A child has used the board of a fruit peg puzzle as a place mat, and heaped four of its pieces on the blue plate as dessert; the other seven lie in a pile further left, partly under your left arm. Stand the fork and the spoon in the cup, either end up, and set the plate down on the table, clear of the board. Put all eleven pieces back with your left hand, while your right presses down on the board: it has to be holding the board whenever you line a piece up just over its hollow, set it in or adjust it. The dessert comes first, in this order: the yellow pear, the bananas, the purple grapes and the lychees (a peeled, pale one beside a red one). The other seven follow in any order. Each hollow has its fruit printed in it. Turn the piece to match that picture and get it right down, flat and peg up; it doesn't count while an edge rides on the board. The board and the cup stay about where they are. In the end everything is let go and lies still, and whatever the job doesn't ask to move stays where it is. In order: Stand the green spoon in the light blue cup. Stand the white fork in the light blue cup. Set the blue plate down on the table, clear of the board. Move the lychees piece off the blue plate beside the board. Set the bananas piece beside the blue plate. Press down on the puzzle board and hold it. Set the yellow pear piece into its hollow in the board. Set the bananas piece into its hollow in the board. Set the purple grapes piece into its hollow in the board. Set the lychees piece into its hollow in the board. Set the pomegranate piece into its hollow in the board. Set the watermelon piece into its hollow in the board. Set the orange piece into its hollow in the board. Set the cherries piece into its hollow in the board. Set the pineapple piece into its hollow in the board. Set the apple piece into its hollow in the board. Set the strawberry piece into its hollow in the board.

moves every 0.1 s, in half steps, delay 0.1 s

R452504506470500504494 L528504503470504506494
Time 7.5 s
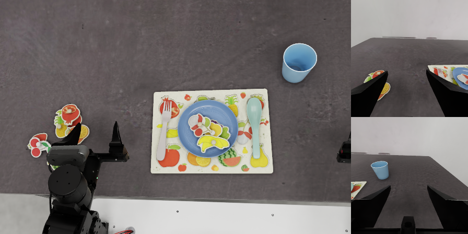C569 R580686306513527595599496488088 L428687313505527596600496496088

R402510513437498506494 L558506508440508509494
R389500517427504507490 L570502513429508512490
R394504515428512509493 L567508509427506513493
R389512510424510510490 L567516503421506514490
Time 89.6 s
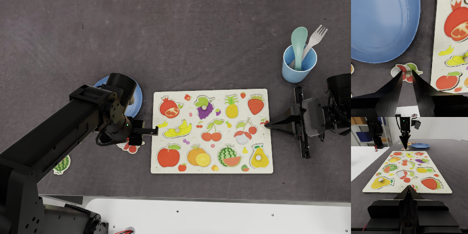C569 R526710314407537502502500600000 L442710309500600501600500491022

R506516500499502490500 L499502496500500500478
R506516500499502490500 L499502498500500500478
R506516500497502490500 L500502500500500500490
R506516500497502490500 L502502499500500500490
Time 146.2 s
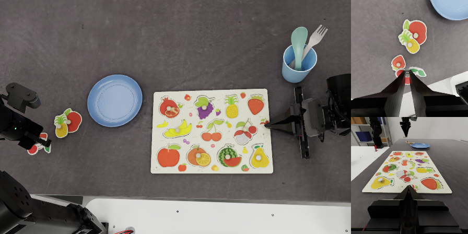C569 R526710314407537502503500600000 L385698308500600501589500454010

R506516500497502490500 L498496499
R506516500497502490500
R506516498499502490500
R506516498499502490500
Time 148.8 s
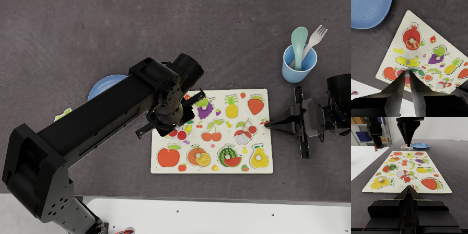C569 R526710314407537502503500600000 L472698313500600500586500552011

R506516500497502490500 L582530503501458504490
R506516500497502490500 L565536504501468504490
R506516500500502492500 L534534504501482504490
R506516500500502492500 L511532503502492501490
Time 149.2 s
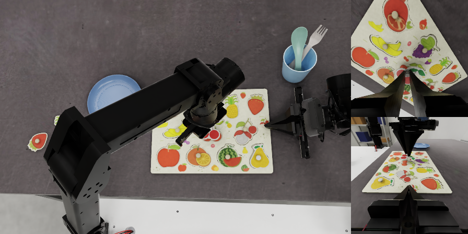C569 R526710314407537502503500600000 L491704314499600499568501573011

R506516500500502492500 L499518504
R506516500497502490500 L497510503
R506516500497502490500 L496506501
R506516498497502490500 L496506501
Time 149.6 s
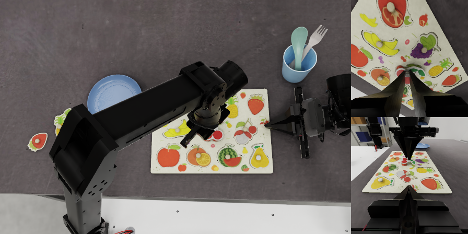C569 R526710314407537502503500600000 L492706314500600500567500574011

R506516498500502492500 L496506501
R506516500500502492500 L496504501
R506516500497502490500 L496504501
R506516500497502490500
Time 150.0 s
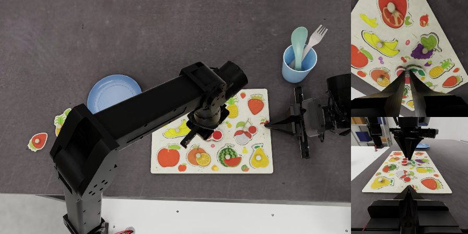C569 R526710314407537502503500600000 L492706314500600500567500575011

R506516498497502490500
R506516498500502492500
R506516500500502492500
R506516500497502490500
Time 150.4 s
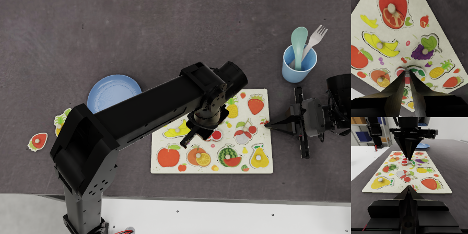C569 R526710314407537502503500600000 L491707314499600501567500575011

R506516500497502490500
R506516498497502490500 L499502498
R506516498498502492500 L499502498
R506516500498502492500 L499504498
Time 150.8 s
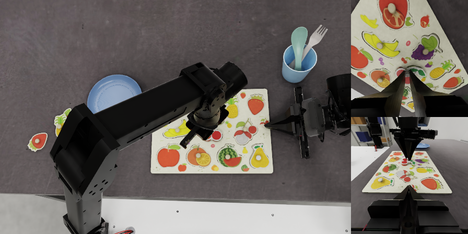C569 R526710314407537502503500600000 L491707314499600501567500575011

R506516500500502492500 L500504500
R506516498499502490500 L500506500
R506516500499502490500 L500508500
R506516500497502490500 L500510500
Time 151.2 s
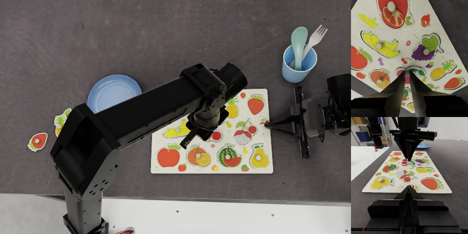C569 R526710314407537502503500600000 L491708314499600501567500575011

R506516500497502490500 L500508500
R506516498497502490500 L500504500
R506516498500502492500
R506516500500502492500
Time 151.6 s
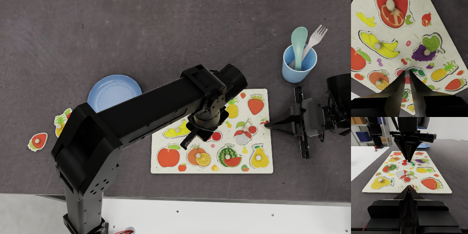C569 R526710314407537502503500600000 L491709314499600501567500575011

R506516500497502490500
R506516500497502490500
R506516500497502490500
R506516498498502492500
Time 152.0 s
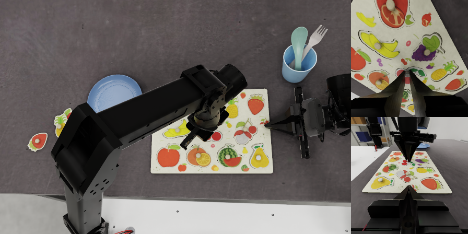C569 R526710314407537502503500600000 L491709314499600501567500575011

R506516500500502492500
R506516500500502492500
R506516500498502492500
R506516500497502490500
R506516498499502490500
R506516500499502490500
R506516500499502490500 L500502500500500500514
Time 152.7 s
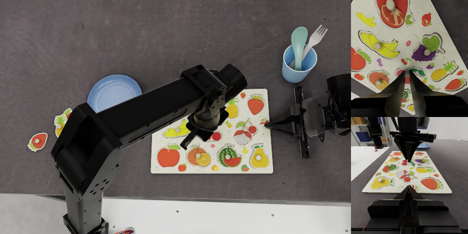C569 R526710314407537502503500600000 L491709314499600501567500575010

R506516498497502490500 L500502500500500500505
R506516500497502490500
R506516500497502490500 L500494500
R506516498497502490500 L500494500
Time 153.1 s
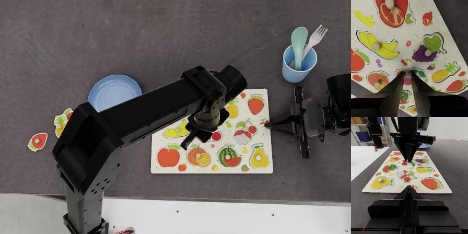C569 R526710314407537502503500600000 L491710314499600501567500575016

R506516500500502492500 L500494500
R506516500500502492500 L500496500
R506516500500502492500 L501496502500500500505
R506516500497502490500 L501496502500500500505
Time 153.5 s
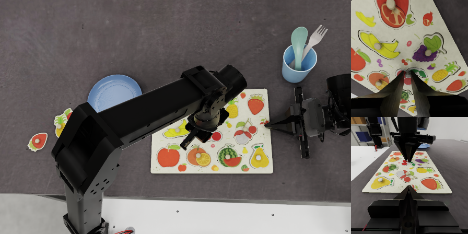C569 R526710314407537502503500600000 L491709314499600500567500575016

R506516500497502490500 L500490500500500500506
R506516498497502490500 L500484500
R506516498500502492500 L488458501
R506516500500502492500 L476438502500502500500
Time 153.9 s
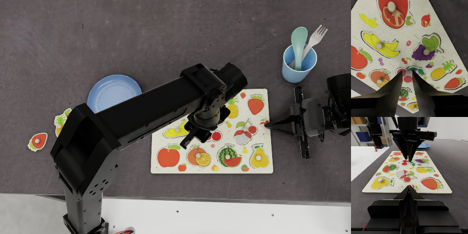C569 R526710314407537502503500600000 L491708314499600501567500575022

R506516500498502492500 L435438505500508500500
R506516500497502490500 L402454505498516501500
R506516498497502490500 L382478506498520501506
R506516498499502490500 L382496506498524499506
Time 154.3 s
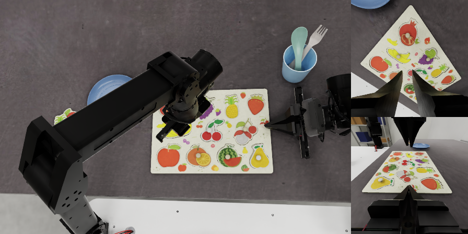C569 R526710314407537502503500600000 L477696315500600501570499572023

R506516500499502490500 L382502506499528496507
R506516500497502490500 L385500509501530496500
R506516498497502490500 L387500509501528496505
R506516498498502492500 L385500509500524494500
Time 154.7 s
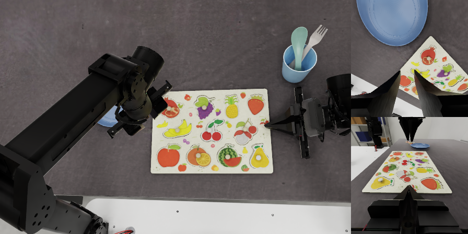C569 R526710314407537502503500600000 L453696316500600501578500562032

R506516500498502492500 L385500509500520494500
R506516500498502492500 L387500511500516494500
R506516500499502490500 L387502509500514494500
R506516498499502490500 L386502507500514494500
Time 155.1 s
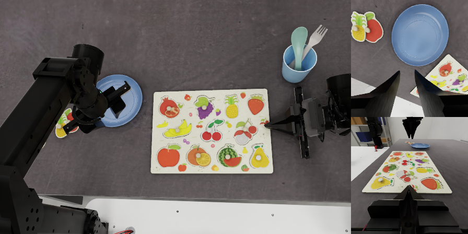C569 R526710314407537502503500600000 L429696318502600501582498557034

R506516500499502490500 L388502507501514496500
R506516500497502490500 L389502510501512496500
R506516498497502490500 L402514513503510495500
R506516498497502490500 L414524512503508495500
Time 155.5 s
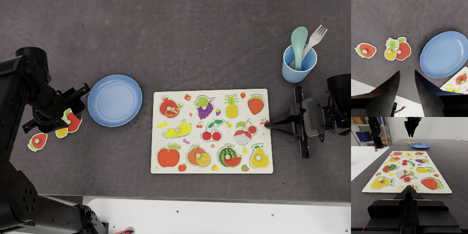C569 R526710314407537502503500600000 L406697319503600499584498554034

R506516500498502492500 L433532511503504495500
R506516500498502492500 L446534514505502497500
R506516500499502490500 L472522513505502497500
R506516500499502490500 L493508512506504498500
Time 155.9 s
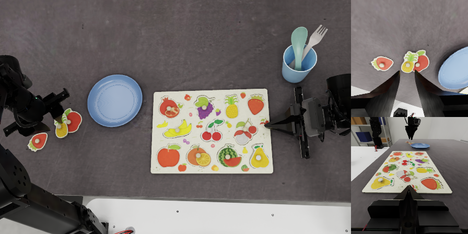C569 R526710314407537502503500600000 L393703319504600498585498553034

R506516498499502490500 L503500510505504497500
R506516498499502490500 L504498509
R506516500497502490500 L504498509
R506516500497502490500 L504498507
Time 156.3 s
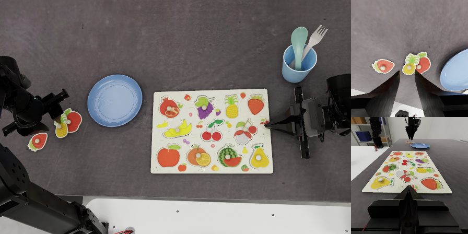C569 R526710314407537503503500600000 L392703320504600498585497552034

R506516500498502492500 L502500506
R506516498498502492500 L501500504
R506516498500502492500
R506516500500502492500
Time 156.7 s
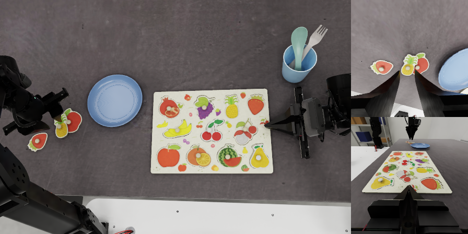C569 R526710314407537502503500600000 L393703320505600500585495552034

R506516500497502490500
R506516498497502490500
R506516498497502490500
R506516500497502490500 L500502500502528501493
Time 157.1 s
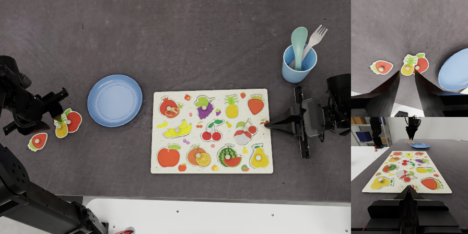C569 R526710314407537502503500600000 L393703320506600500585495552034

R506516500497502490500 L500506500506558500493
R506516498497502490500 L500516500506558500491
R506516498500502492500 L502522499504544499494
R506516498500502492500 L502524499502522499500
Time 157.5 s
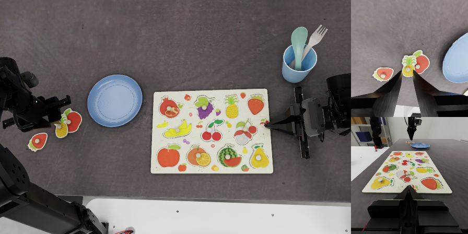C569 R526710314407537502503500600000 L393705321505600502596494526024

R506516500498502492500 L502524499500510500500
R506516500497502490500 L502520499
R506516500497502490500 L502516499
R506516498497502490500 L504510499
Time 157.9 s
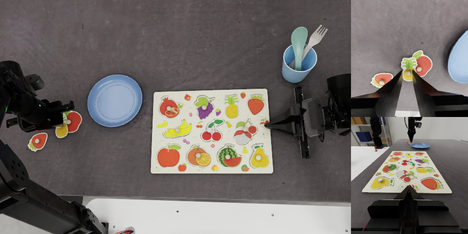C569 R526710314407537502503500600000 L393708321505600502598494519023

R506516498497502490500 L504506499
R506516500499502490500 L504504499
R506516500499502490500 L503504497
R506516500497502490500 L503502497
R506516500497502490500 L501502498499500498478
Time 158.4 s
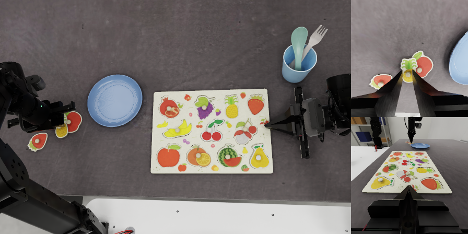C569 R526710314407537502503500600000 L393709321505600502598494519023

R506516498499502490500 L502500499500500500478
R506516498500502492500 L502500499500500500490
R506516500500502492500 L500500500500500500490
R506516500497502490500 L500500500500498500490
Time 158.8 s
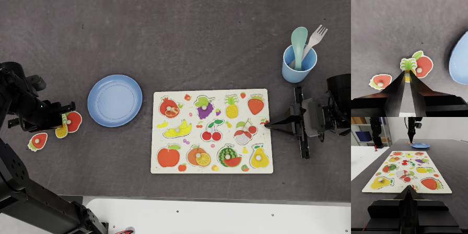C569 R526710314407537503503500600000 L393709321506600502598494519011

R506516500497502490500 L500492500
R506516498497502490500 L500484500
R506516498498502492500 L502466499
R506516500498502492500 L504454501499500504490
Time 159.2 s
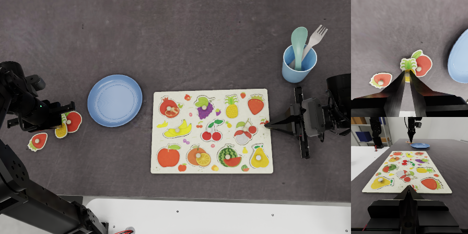C569 R526710314407537502503500600000 L393708320506600502598494519011

R506516500500502492500 L515448500496500509490
R506516500499502490500 L523448500495500514490
R506516500499502490500 L514468498496498509490
R506516498497502490500 L501486498497496505490
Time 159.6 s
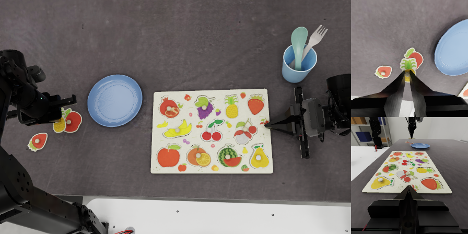C569 R526710314407537502503500600000 L396699321501600501598499518011

R506516498497502490500 L497498497
R506516500499502490500 L496496499
R506516500497502490500 L496496501
R506516500497502490500 L496498501
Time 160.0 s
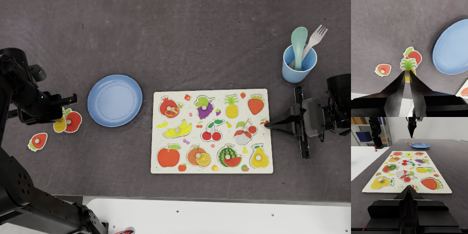C569 R526710314407537502503500600000 L397698321500600500598500519011

R506516498499502490500
R506516498500502492500
R506516500500502492500
R506516500497502490500
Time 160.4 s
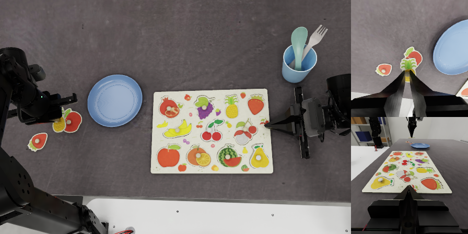C569 R526710314407537503503500600000 L397698321500600500598500519011

R506516500497502490500
R506516498497502490500
R506516498498502492500
R506516500498502492500 L549500504500508500490
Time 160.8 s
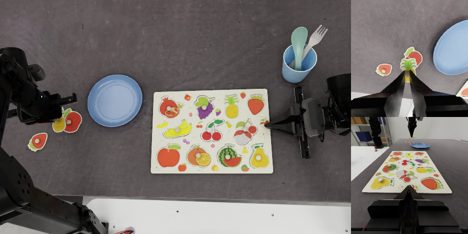C569 R526710314407537502503500600000 L397698321500600500598500519011

R506516500498502492500 L597500506500516500490
R506516500499502490500 L626500506499516498490
R506516500499502490500 L623502505499510498490
R506516500499502490500 L621504505500508500490
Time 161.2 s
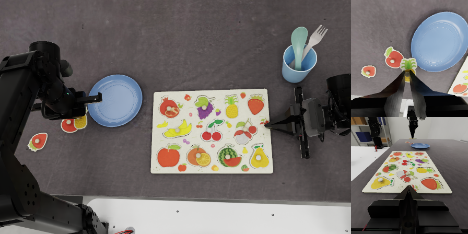C569 R526710314407537502503500600000 L414698323498600500600502509011

R506516500499502490500 L623504505498508501490
R506516498499502490500 L622504507498508501490
R506516498499502490500 L620502508500508500490
R506516500497502490500 L619500506500506500490
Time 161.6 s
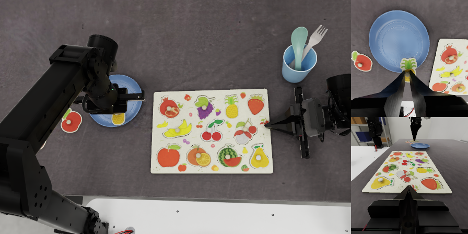C569 R526710314407537502503500600000 L438698324498600500600502500011

R506516500497502490500 L621500504
R506516498498502492500 L621500504498498501490
R506516498498502492500 L619502504
R506516500498502492500 L619502504
